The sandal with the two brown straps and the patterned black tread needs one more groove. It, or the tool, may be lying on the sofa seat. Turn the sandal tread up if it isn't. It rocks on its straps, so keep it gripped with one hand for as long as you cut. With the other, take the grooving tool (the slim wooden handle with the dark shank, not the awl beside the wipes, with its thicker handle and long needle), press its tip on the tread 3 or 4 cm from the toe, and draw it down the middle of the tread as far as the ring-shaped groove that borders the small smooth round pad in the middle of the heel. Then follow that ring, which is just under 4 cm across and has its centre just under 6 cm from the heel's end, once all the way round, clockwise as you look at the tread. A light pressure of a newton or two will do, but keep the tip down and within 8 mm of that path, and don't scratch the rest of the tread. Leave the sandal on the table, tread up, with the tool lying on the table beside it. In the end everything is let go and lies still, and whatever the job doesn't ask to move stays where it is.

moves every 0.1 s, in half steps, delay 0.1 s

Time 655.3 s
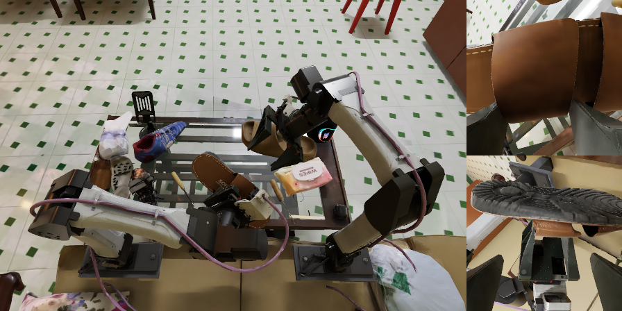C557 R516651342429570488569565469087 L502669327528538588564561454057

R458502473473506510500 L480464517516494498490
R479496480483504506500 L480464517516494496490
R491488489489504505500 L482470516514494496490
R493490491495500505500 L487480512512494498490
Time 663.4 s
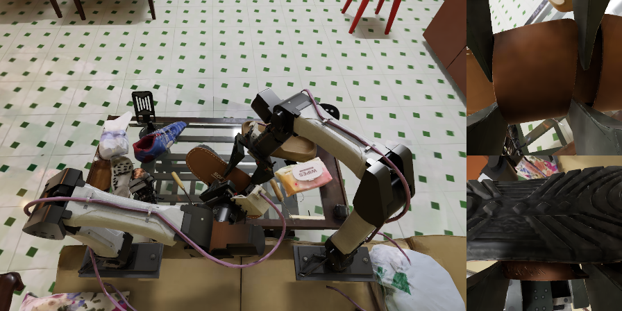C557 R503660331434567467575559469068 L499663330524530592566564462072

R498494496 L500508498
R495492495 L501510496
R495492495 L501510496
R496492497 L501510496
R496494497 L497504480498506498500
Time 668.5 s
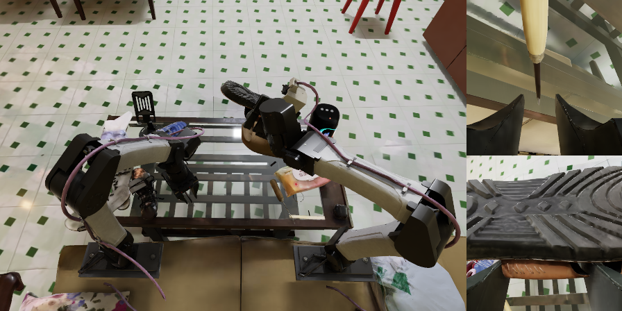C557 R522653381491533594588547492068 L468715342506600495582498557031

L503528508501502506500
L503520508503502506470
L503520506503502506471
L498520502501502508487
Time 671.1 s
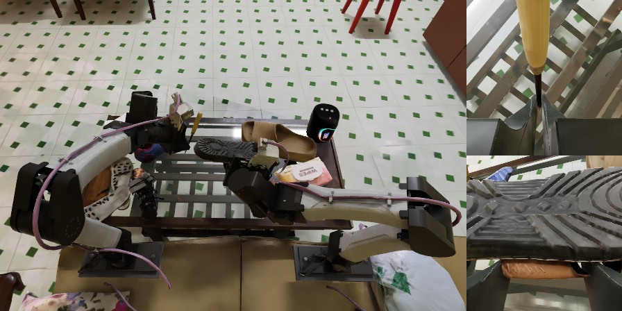C557 R503675349479530593593535510068 L470682377570559540555490417005

R462618505515502462490 L502474500524518499497
R459604527514504470490 L506474497516512498497
R455592540513504474490 L506472499514508496497
R462580549509504479490 L506474499512508496497
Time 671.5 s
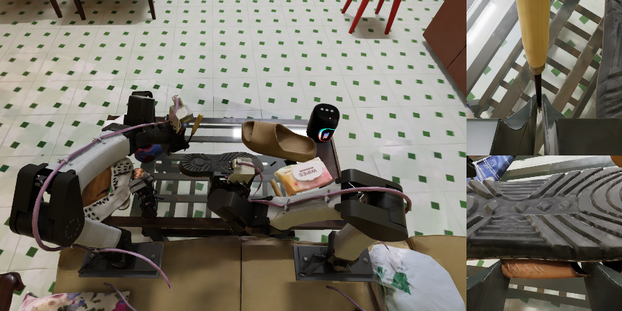C557 R492692350478525594595527515068 L470682377572557539551495414005

R465566559508504483490 L504474499512506496497
R492566545506506485490 L504478499510504497497
R513578525502504482490 L502486500506502499497
R523578509499504480490
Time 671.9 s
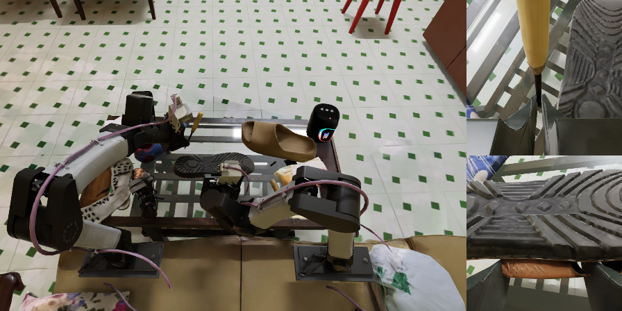C557 R488701356479523595596524515068 L470679377574554541548499413005

R527572505497504480490
R525554505498504484490
R521538505498504486490
R521530505498504488490
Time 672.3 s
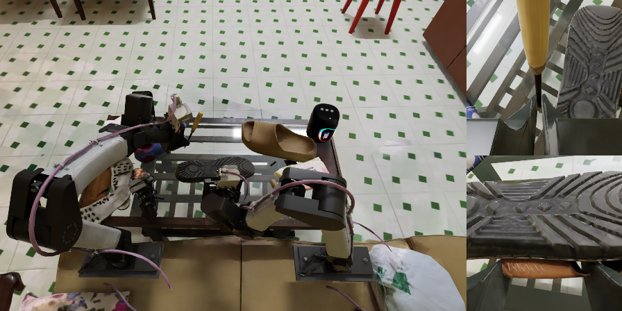C557 R489706355479524595597521516068 L470679377574554541548500412005

R521530505498504488490
R519530506498504488490
R519530506498504488490
R519528506499506490490
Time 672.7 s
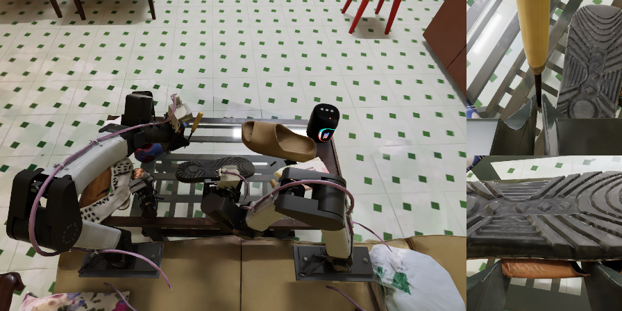C557 R489708355479524595597519516068 L470679377574554540548499412005

R517522506499506494490
R515514506499506496490
R513510506500506498490
R513506506
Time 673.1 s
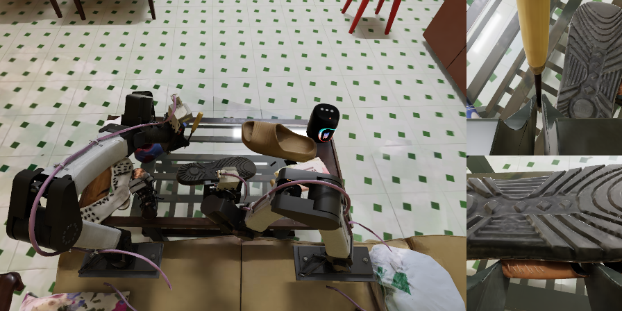C557 R490709355480525595597517516068 L470679377574554540548499412005

R511506507
R511506505
R508504503
R506504501
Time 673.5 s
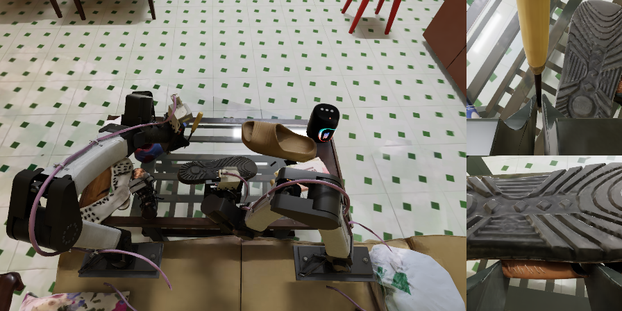C557 R490710356482525595597517514068 L470679377574554540548499412005

R506504501
R504504501
R504504499
R504504499
R504504499
R504502499
R504502499
R504502499
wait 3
L528498513496500499497
L553496523490498497497
L596494538485496494497
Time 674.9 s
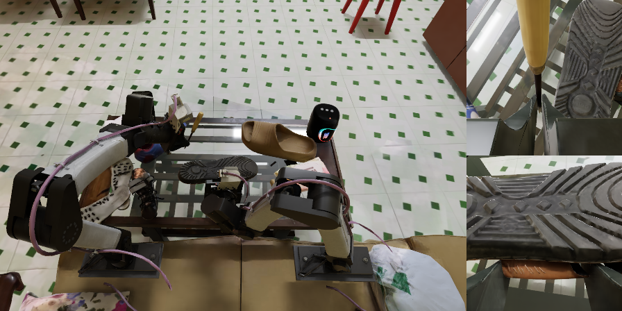C557 R491710356482525595597517514068 L473680377574556538548497412005

L621488551485492492497
L639488549483488492497
L645494544481482492497
L649500533481480492497
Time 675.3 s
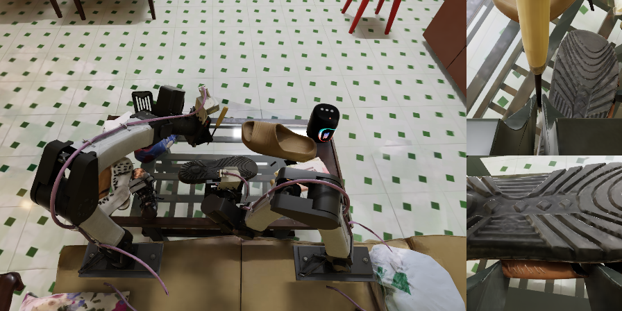C557 R491710356482525595597517514068 L495680383575557533548488413005

L649506527483478490497
L645514518483478490497
L642518508483480490497
L627526500485482490497
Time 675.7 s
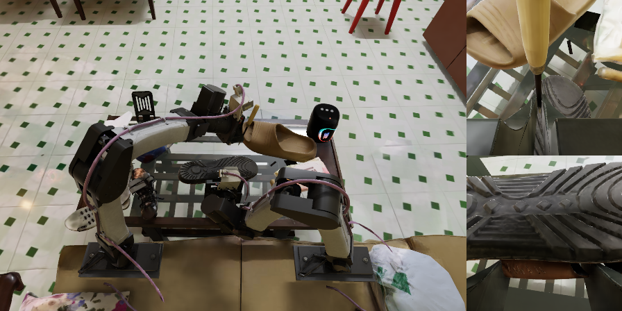C557 R491710356482525595597517514068 L519684384575558532552479417005

L614530493489484489497
L567542491491488489497
L531550490493494491497
L497548490495498495497
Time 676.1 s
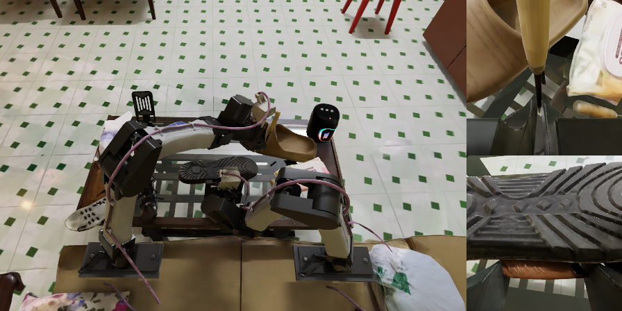C557 R491710356482525595597517514068 L534688381578554533553472420005

L478558485494500499497
L480544486494502501497
L487524496
L494508503
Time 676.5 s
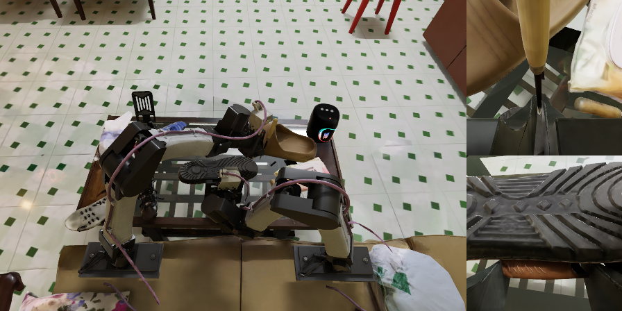C557 R491710356482525595597518514068 L531695379577555531553471420005

L496506502
L496506502
L496506502
L496506501
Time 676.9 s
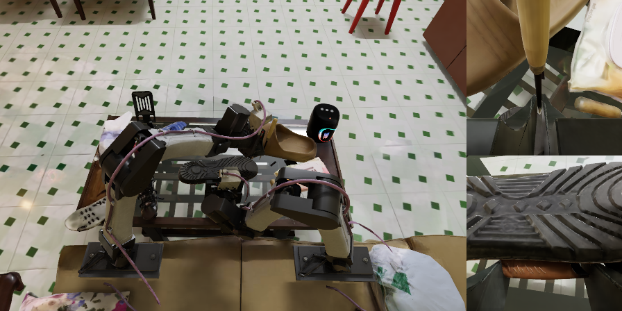C557 R491710356482525595597518514068 L531695379578555531553470420005

L498506500
L500504500
hold
L500504500
L498504500
L498504500
L498504500
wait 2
L489512495
L479524491500504500497
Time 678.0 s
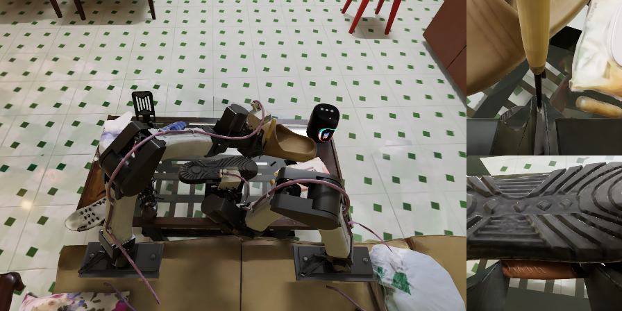C557 R491710356482525595597518514068 L531695379578554531552470420005

L474524487
L478514489502506498497
L491496493506506497497
L498486496506506497497
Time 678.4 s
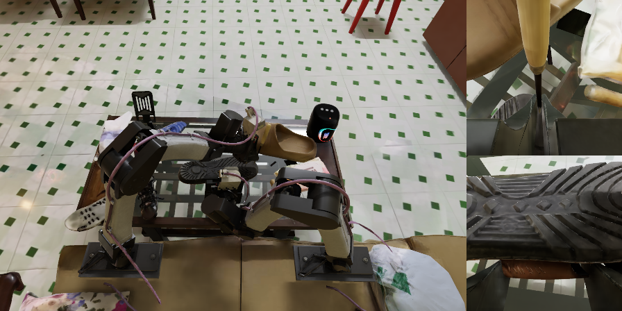C557 R491710356482525595597518514068 L526702377578556529552468421005

L502480500506504497497
L502478502508504497497
L502478502508502497497
L502478502508502497497
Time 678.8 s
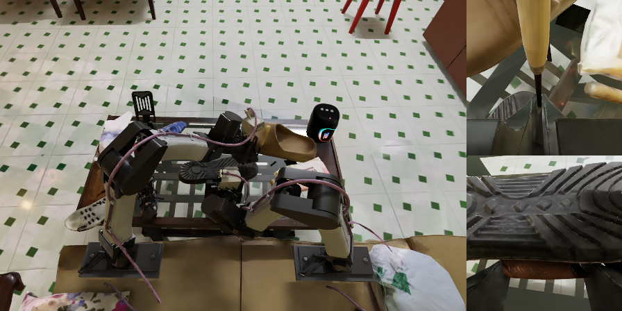C557 R491710356482525595597518514068 L526702377578555528551468421005

L502480502506502497497
L502478502506502497497
L502478502
L502482502
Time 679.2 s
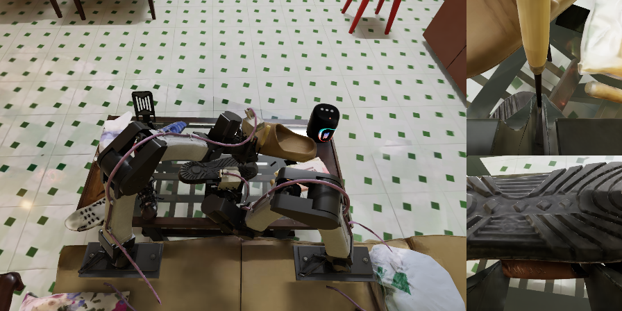C557 R491710356482525595597518514068 L526701377579554529551469420005

L502490502
hold
hold
hold
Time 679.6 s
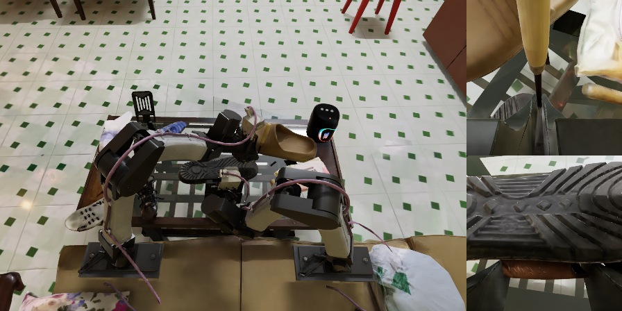C557 R491710356482525595597518514068 L527699377579554529550469419005

L483528494498498502497
L464554488499498504497
L445550481497496504497
L439528482
L433518478497496504497
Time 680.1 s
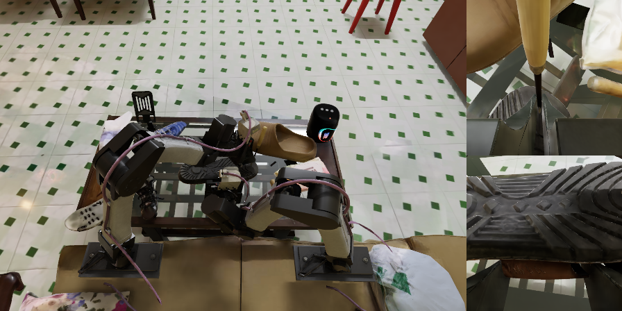C557 R491710356482525595597518514068 L522701375581550531550470419005

L433520478495496505497
L435524478495496505497
L435526478495496505497
L435528478493496507497
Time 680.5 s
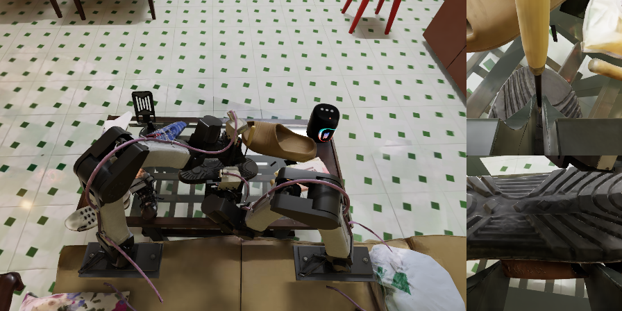C557 R491710356482525595597518514068 L514698374582548533550470419005

L432530476491496509497
L432532476491496509497
L434532474491496511497
L434532474491494511496
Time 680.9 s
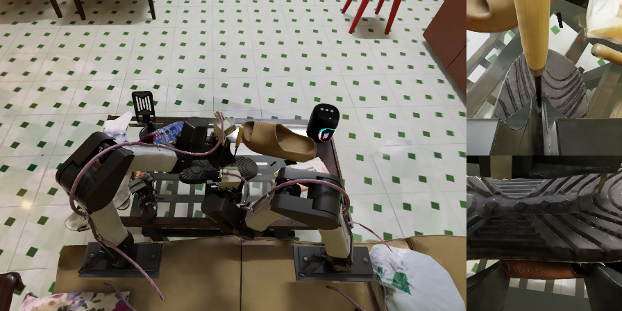C557 R491710356482525595597518514068 L505696372581547535551470420005

L434532476491494511497
L435534478491494511497
L435534478493494511497
L435532478494494513496
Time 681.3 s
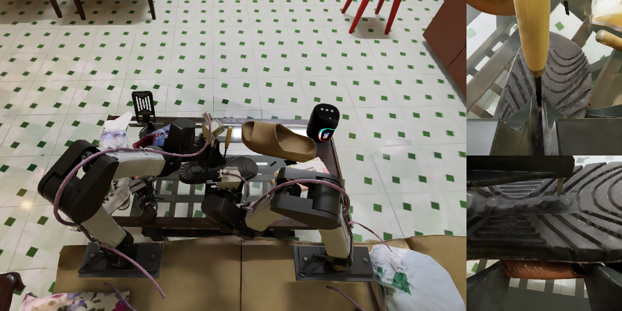C557 R491710356482525595597518514068 L498695370580547537553471421005

L433532478492492513497
L433532480492492513496
L435534480491490511497
L440532475489492509497
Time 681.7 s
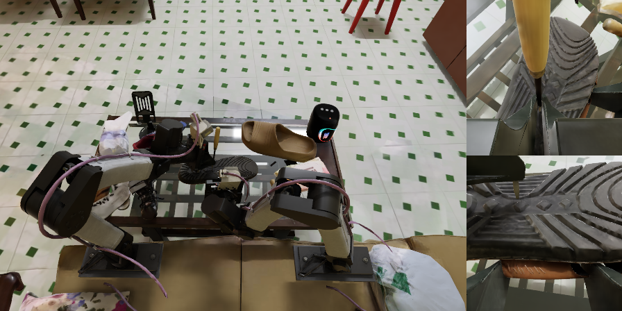C557 R491710356482525595597517514068 L488693369578548541557473422005

L444532471487494508497
L463532464482500504497
L481532458482506502497
L485532460482506504497
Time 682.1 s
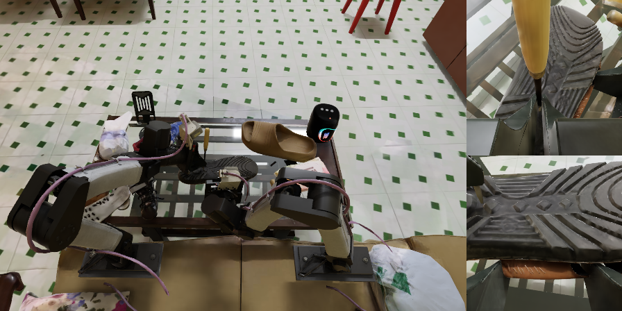C557 R491710356482525595598517514068 L482692367577548541558472424005

L481534460483504506497
L475534465485500508497
L472534469485498510497
L467534476487494510497
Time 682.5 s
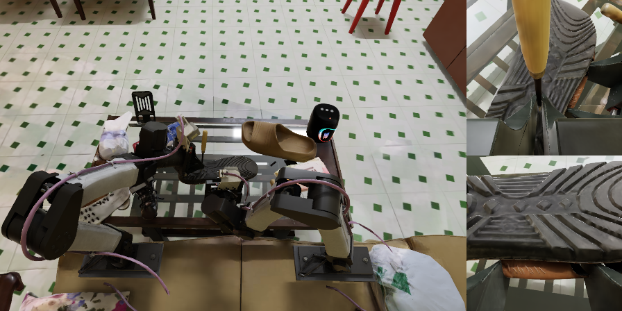C557 R491710356482525595598517514068 L480692364578549539557471423005

L461534483487492512497
L460534489489490511497
L459534497489488511497
L458536505491488511497
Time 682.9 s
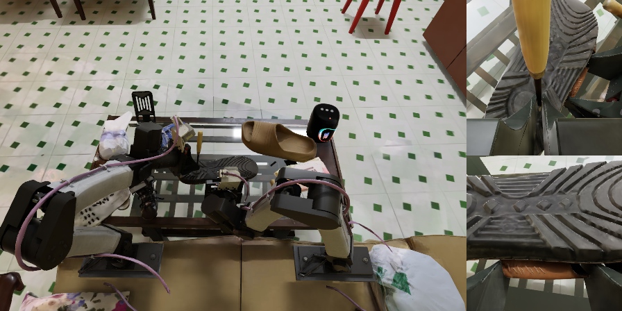C557 R491710356482525595598517514068 L477691362577550541559470425005

L459536509493486511497
L461540513493488511497
L464546515493486511497
L470546518493488511497
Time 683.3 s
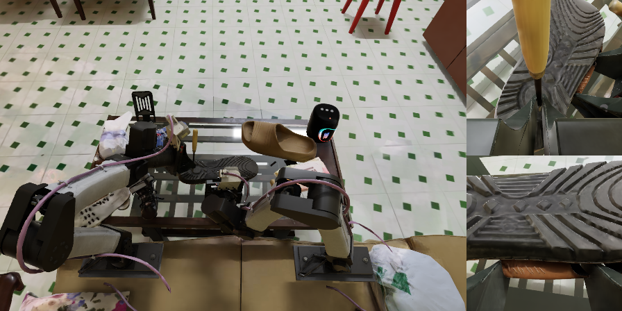C557 R491710356482525595598517514068 L473690364576549543561471427005

L476548519495490509497
L482548518495492509497
L488548516495494507497
L497548508494500503497
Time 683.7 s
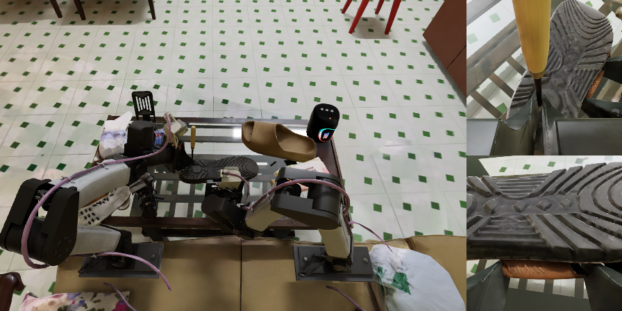C557 R491710356483525595598517513068 L473691368576546546561473426005

R496502499 L502548504492504501497
R496502499 L509548495490508497497
R496502499 L517548488489514493497
R496502499 L522546479487518492497
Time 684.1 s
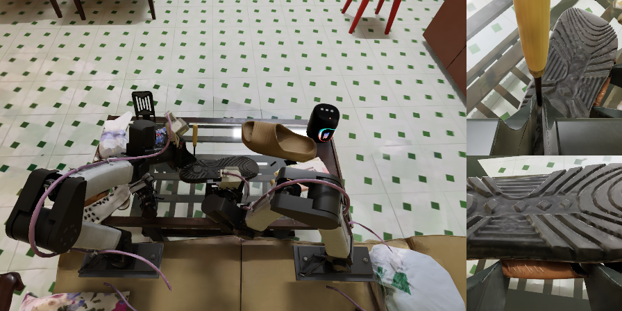C557 R491710357483524595598517513068 L475692371579541545558474423005

R496502499 L525546473485522490497
R496502499 L526544464484524488496
R496502499 L525542458482526488497
R496502499 L522540453480526488497
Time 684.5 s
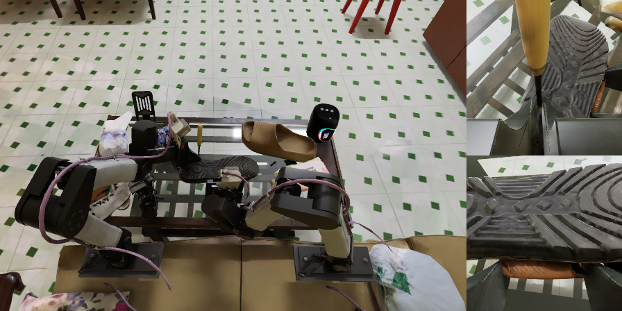C557 R492710357483524595598517513068 L479692370586535538548472417005

R496502499 L520540449480526488497
R496502499 L515536448481524490497
R496502499 L513534446479522491497
R496502499 L507528445481520492497
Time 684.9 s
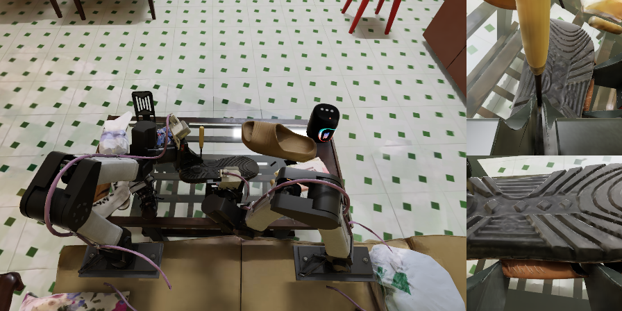C557 R492710357483524595598517513068 L480692368591529530539470413004

R496502499 L503522445483520492497
R496502499 L507496477491512495497
R496502499 L511470507499506496497
R496502499 L507464509498502498497
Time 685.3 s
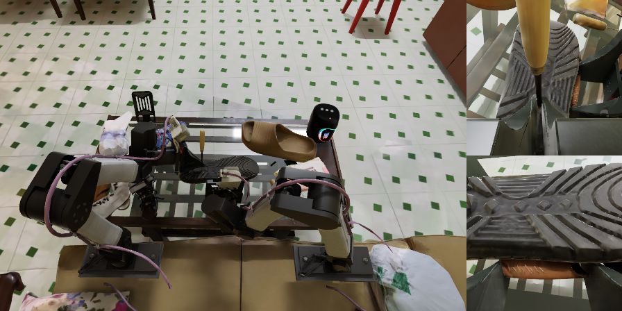C557 R492710356483525595598517513068 L481691365593528525533467411004

R496502499 L507456507
R496502499 L504466503
R496502499 L507480505
R496502499 L507490507
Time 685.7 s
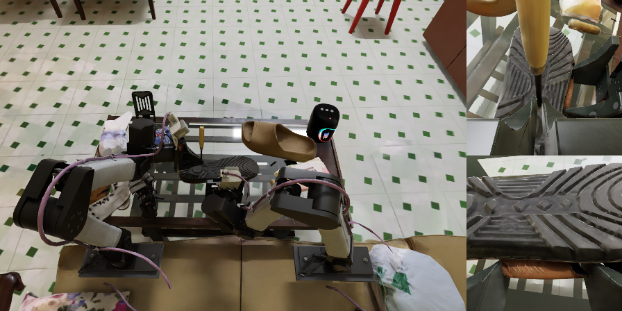C557 R492710356483525595598517513068 L481687365593527525533468411004

R496502499 L505492505
R496502499 L507492505
R496502499 L507492505
R496502499 L505494505
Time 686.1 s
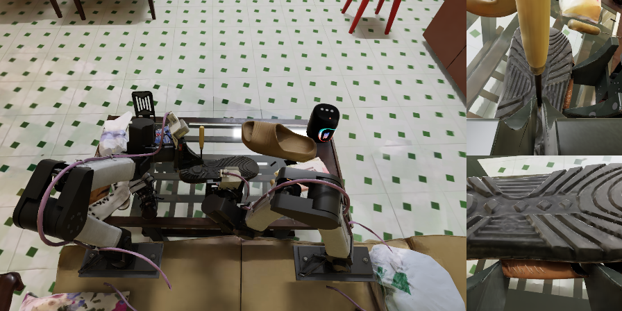C557 R492710356483525595598517513068 L481686365593527525533469411004

R496502499 L502498504
R496502499
R496502499 L502504500
R496500499 L502506500
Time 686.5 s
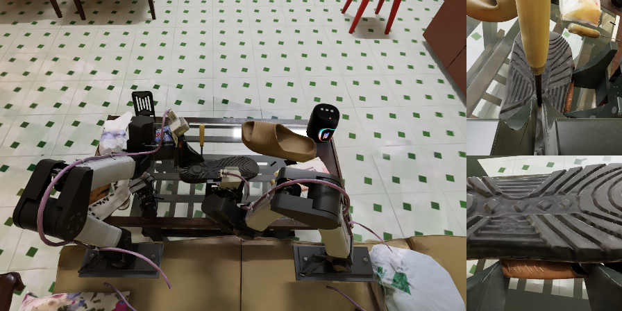C557 R492710356483525595598517513068 L481685366593526525533468411004

R496502499 L500506500
R496500499 L500506500
R496500499
R496500499
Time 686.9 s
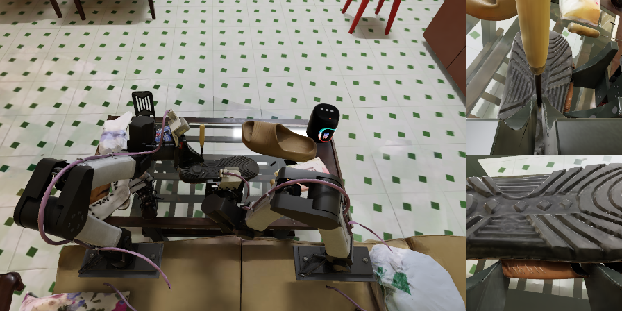C557 R492710356483525595598517513068 L481686366593527525533467411004

R496500499
R496500499
hold
R496500499500498500514 L498496529497498508497
R496500499500498500508 L495492555496496515497
R500494484498500498512 L500494595499494538497
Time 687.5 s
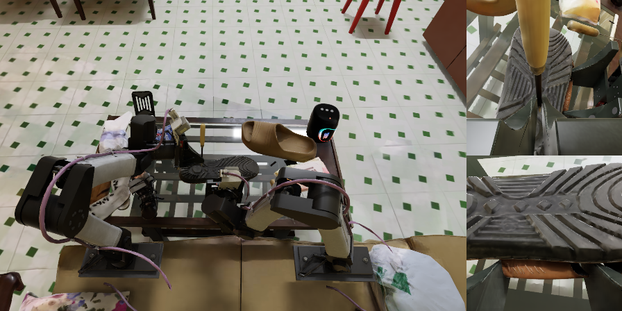C557 R491710356483525595598515513077 L482686368592531522534462414004

R504486469 L505504616504494560497
R510472452499504504500 L501522615510500579497
R508460438500504512500 L498536597516510591497
R502448439503502520500 L485550572518522596497
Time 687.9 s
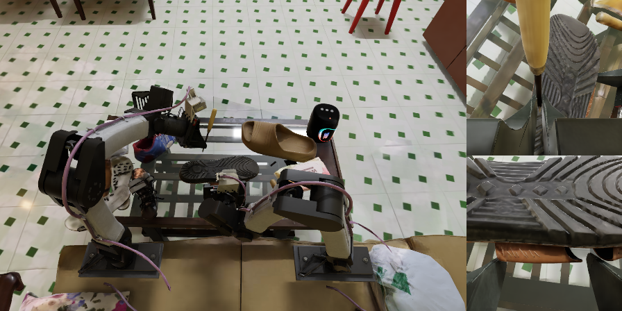C557 R495712351486530595599504513080 L484687382576563516546466418004

R495436448504504528500 L476556562518530596497
R492436471506506530500 L464558549516540597497
R487436490508508531500 L457556542514546595497
R488444500508508529500 L455556540513552587497
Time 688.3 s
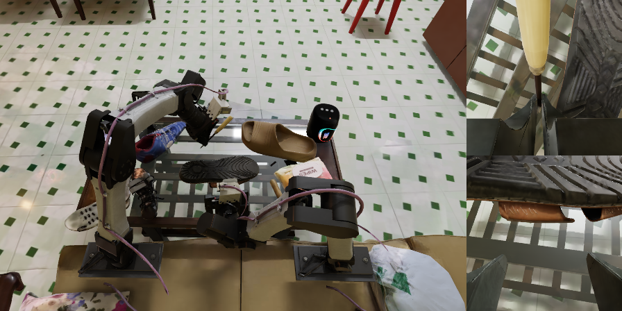C557 R495710344485531594599506514080 L482695386539592502540485410004

R490448501507506523500 L453556540510554581497
R490450499507506523500 L451562541507552572497
R490450499509506521500 L451568541504548564497
R492458499506504517500 L456566536504536546497
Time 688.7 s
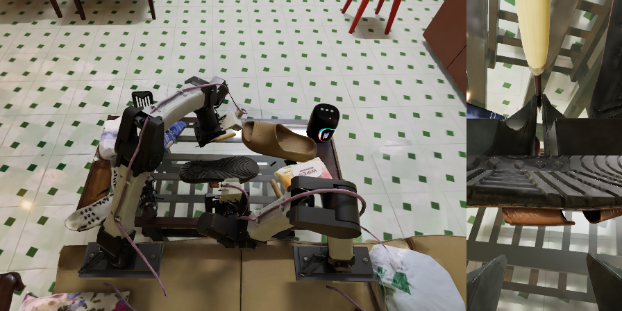C557 R495707344485529595599511513080 L478706390505600497520496402004

R496474501505502511500 L463562529504524530497
R498486500503502506500 L474546517504516518497
L483536510504510512497
L482528498499508510497
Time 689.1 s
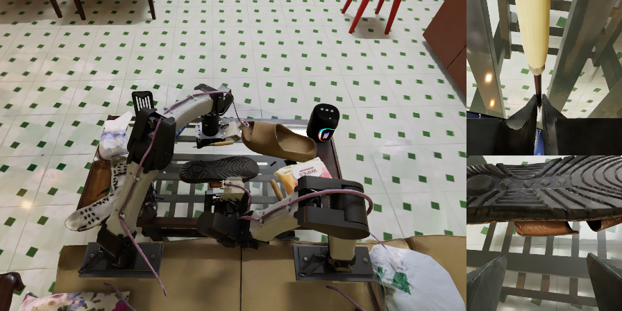C557 R494703344485526595598516512080 L476713394496600499512500401004

L479528491497506510497
L480526488495506511497
L480520488495504511497
L483516490497504510497
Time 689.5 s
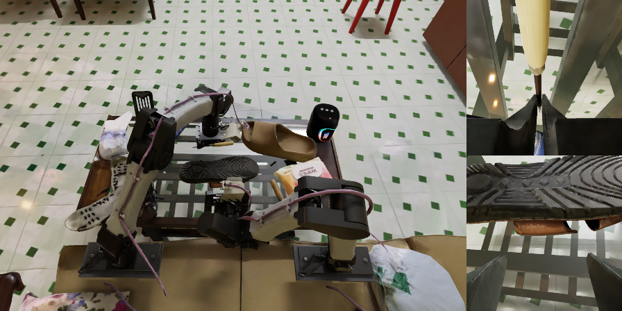C557 R494704344485526595598515511080 L476714394496600500511500401004

L483516490495504511497
L485514492497504508497
L491510495497502506497
L493506495
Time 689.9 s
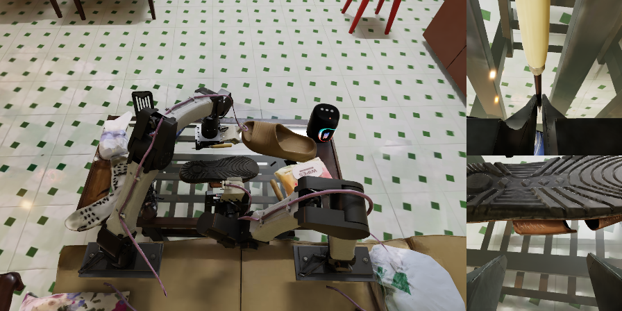C557 R494704344485526595598515511080 L474716394492600499510500400004

L498502498
hold
L500502500500500500525
L502502500500500500525
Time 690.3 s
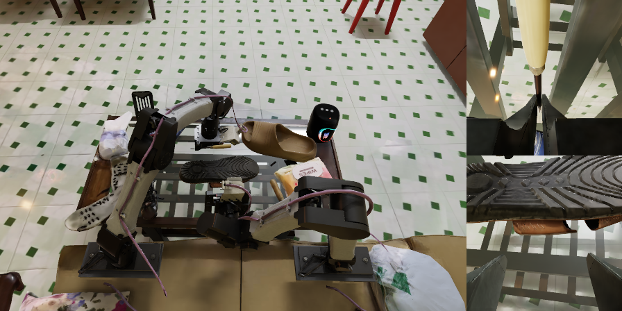C557 R494704344485526595598515511080 L474716394491600499509500400009

L502502498500500500519
hold
L502502498
L501502496
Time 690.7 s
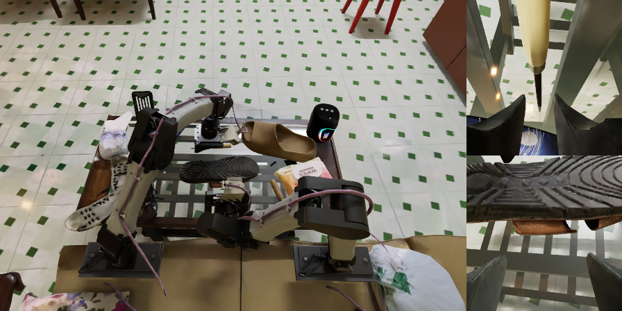C557 R494704344485526595598515511080 L473716394490600499509500400028

L501502496
L501482496500500498500
L501462496503502496500
L504436499509502493500
L504410501513502490500
L507392507519504488500
L512382515524504485500
L510406513519504488500
